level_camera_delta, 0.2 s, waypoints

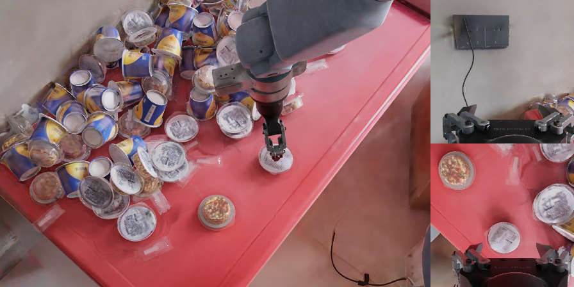R 113 810 481, 13 99 2, -14 0 99, 90. L -400 661 169, -57 28 77, 80 0 59, 104. Camera 892, 0 86 51, 100 0 0

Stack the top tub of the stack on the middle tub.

R460510540499480508501
